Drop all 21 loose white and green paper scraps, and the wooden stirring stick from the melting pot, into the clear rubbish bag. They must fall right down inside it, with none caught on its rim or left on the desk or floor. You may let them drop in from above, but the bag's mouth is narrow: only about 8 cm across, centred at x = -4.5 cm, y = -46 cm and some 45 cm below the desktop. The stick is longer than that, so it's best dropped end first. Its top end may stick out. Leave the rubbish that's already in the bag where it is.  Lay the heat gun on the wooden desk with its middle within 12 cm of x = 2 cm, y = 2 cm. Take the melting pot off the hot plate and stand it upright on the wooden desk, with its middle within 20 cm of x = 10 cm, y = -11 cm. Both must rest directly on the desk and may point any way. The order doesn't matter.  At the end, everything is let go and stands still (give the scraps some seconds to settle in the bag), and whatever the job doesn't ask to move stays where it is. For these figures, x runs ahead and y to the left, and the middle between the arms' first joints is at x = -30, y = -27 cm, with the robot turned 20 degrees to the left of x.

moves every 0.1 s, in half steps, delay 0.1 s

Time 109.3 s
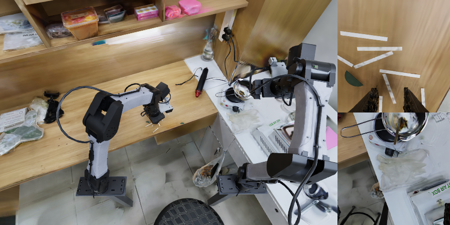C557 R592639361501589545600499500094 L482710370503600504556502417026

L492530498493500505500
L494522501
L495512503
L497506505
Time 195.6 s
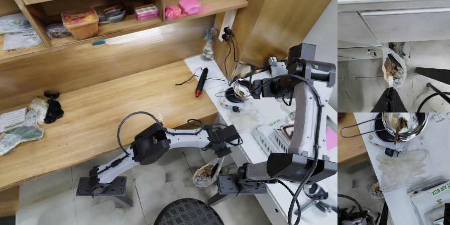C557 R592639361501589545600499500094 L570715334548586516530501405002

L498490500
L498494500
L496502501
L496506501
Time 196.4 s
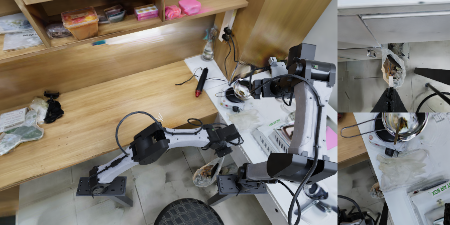C557 R592639361501589545600499500094 L570713334548586516530501405002

hold
L493500505502502502540
L484496509502504502540
L449480528508516512526
L415466548512526519505
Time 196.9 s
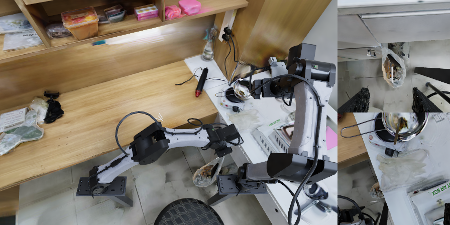C557 R592639361501589545600499500094 L569712333548586515528501404042

L364452578518540530500
L331450598521548537500
L310466602521560545500
L301486596519568549500
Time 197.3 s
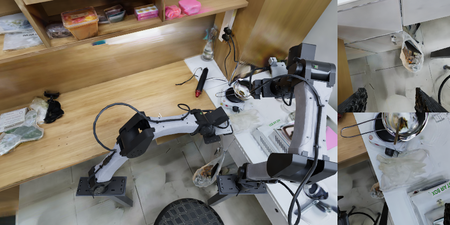C557 R592639361501589545600499500094 L548698350541589518510515402046

L295518585515576554500
L292540578511580557500
L295548572507582557500
L302546572503582554500
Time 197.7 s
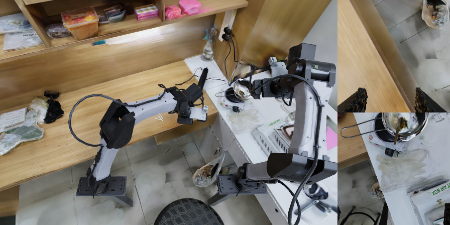C557 R592639361501589545600499500094 L522696367528595517480523405046

L321550557496576548500
L338554544493570545500
L382568517488556540500
L417580495483542535500
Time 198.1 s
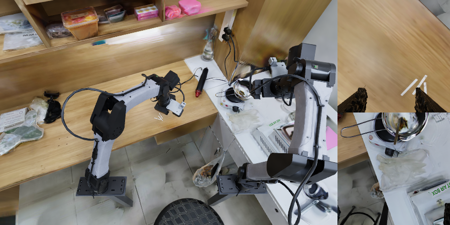C557 R592639361501589545600499500094 L495698382515598514446520418046

L449582481481528531500
L464580476480516527500
L468570477483510523500
L471558480484504519500
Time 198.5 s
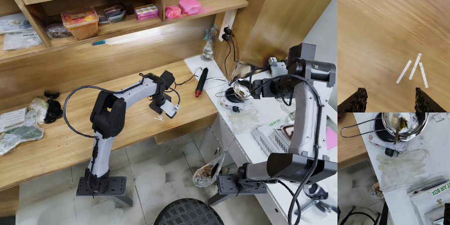C557 R592639361501589545600499500094 L492702382510599511437515424046

L473552480486504520500
L473552480486502518500
L475552481486502518500
L473552482486502518500
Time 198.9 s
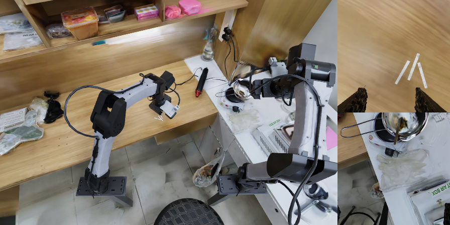C557 R592639361501589545600499500094 L491703382510599510436514424046

L477546483487500516500
L482530486491500513500
L489512492496500507500
L495502497
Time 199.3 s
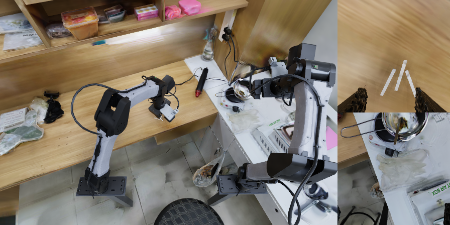C557 R592639361501589545600499500094 L489709380503600504435505424046

hold
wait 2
L499510496496500501500
L497520493
L496530491493500505500
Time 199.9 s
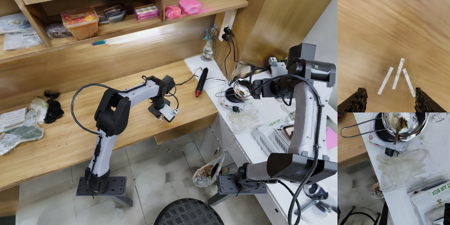C557 R592639361501589545600499500094 L488709380502600504435505424046

L496536491491500504500
L494538491491500504500
L496530491493500505500
L497518493
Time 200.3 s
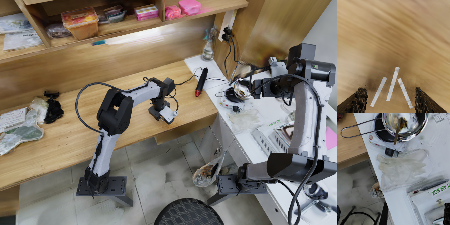C557 R592639361501589545600499500094 L488713379500600501435500424046

L499512496
L498510498
L499510496
L499510496
L499508496
L498508498
L498508498
L498508498
L498506498
L498506498
L498506498
L498506498
L498506498498500500460
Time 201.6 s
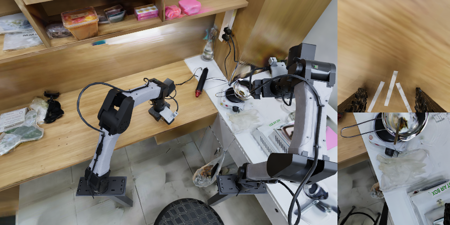C557 R592639361501589545600499500094 L488714378499600500435500424046

L498506498498500500460
L497504495498500502475
L497504493
L497504493
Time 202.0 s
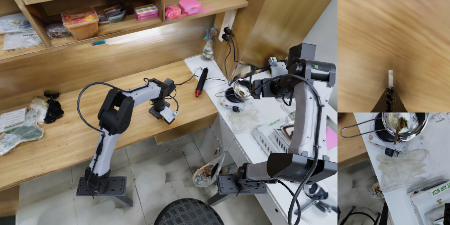C557 R592639361501589545600499500094 L488714379500600501435501424002

L497504493
L495504493
L495504495
L495504495
L497504493
L497504493
L497504493
L495504495
L495504495
L495504495
L497492493500500500498
L497482493500498498498
L497468493503474496498
L495452495506448493498
L497446493508426491498
L498438498508412489498
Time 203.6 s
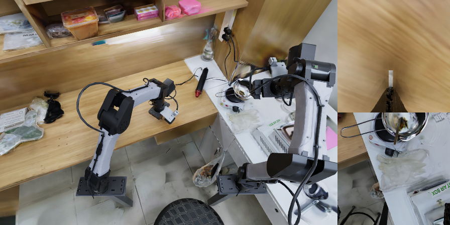C557 R592639361501589545600499500094 L487714377499600500448500414002

L505434505511418488498
L508430512513428486498
L511430515515448487498
L513430515515464487498
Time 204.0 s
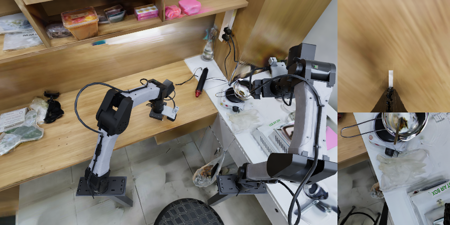C557 R592639361501589545600499500094 L486713376498600499480499402002

L513434515515478487498
L513436517515486489498
L513436517517492487498
L515436517517494487498
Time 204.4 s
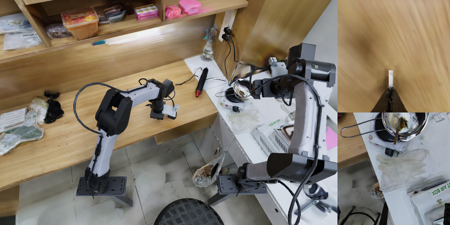C557 R592639361501589545600499500094 L486712376498600499487499401002

L515442517515496489498
L511458515512498490498
L508480512507500495498
L506492509
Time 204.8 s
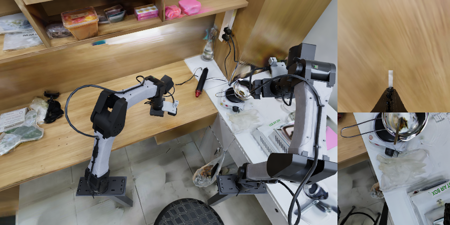C557 R592639361501589545600499500094 L487705377502600505489505401002

L507496507
L507496507
L505496507
L505496507
L505498507
L505500505
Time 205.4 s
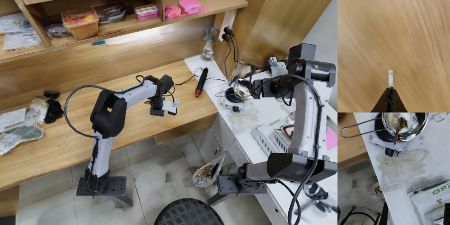C557 R592639361501589545600499500094 L487705378503600505489506401002

L503500505
hold
hold
hold
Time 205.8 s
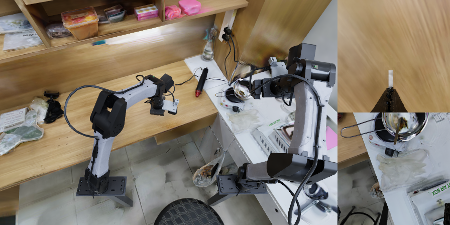C557 R592639361501589545600499500094 L487705378503600506489506401002

hold
L500504500
L500504500
L498504500
L498504500
L498504498
L498504498
L505502495498498500498
L512502490498498498498
L549496471500492492498
L585490452501488484498
L634482425501482476498
L662476409500478469498
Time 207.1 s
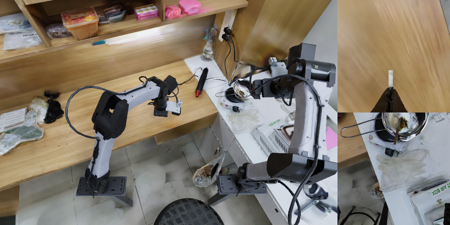C557 R592639361501589545600499500094 L497704374506599509492509401002

L675470403497472463498
L681464404496466458498
L686474411497464454498
L687492414495462454498
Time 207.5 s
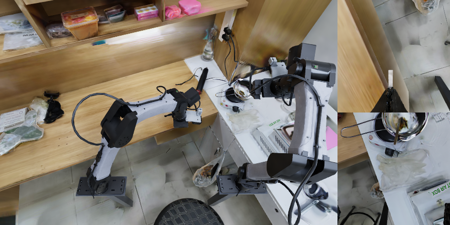C557 R592639361501589545600499500094 L520701359518598511501511401002

L683530413490464457498
L683560415488466461498
L669570422487468465498
L659562432489470465498
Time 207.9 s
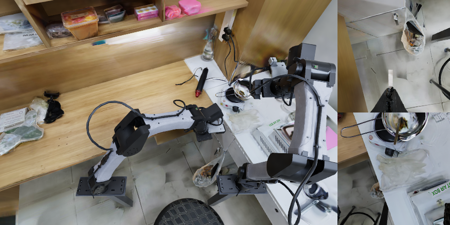C557 R592639361501589545600499500094 L551705342536592513516508402002

L630542451492472468498
L609526467495476473498
L572516488498482479498
L547512499499486485498
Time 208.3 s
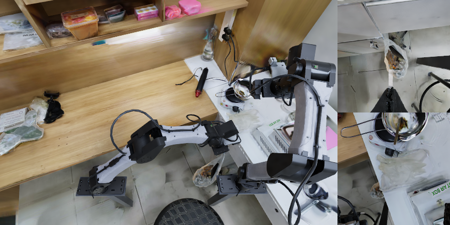C557 R592639361501589545600499500094 L568710333546588513525501403002

L526514503500490492498
L520514504501492494498
L518516504501496496498
L516518503
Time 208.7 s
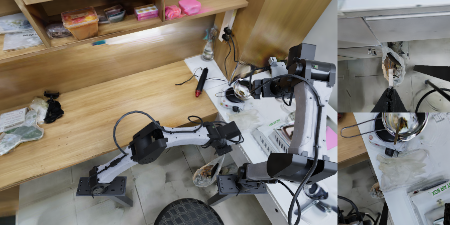C557 R592639361501589545600499500094 L569710334547587514529500404002

L514518501
L512520500
L510518500
L508510500
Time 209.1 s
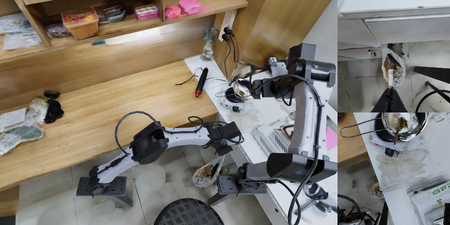C557 R592639361501589545600499500094 L570712334547587515529500404002

L508500500
L506492499
L504494499
hold
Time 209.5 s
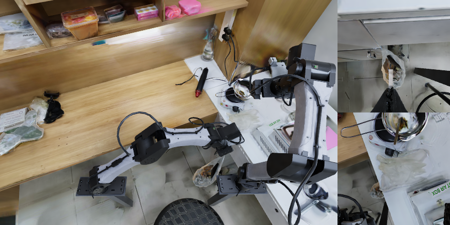C557 R592639361501589545600499500094 L571712334548586515529500404002

hold
hold
L498500500500500500514
L498500500500500500505
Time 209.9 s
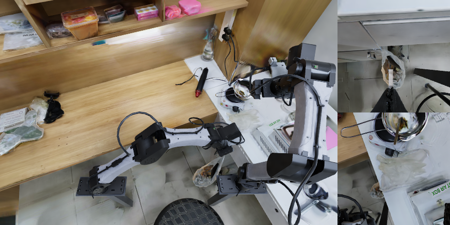C557 R592639361501589545600499500094 L571712334549586515529500404004

hold
hold
hold
hold
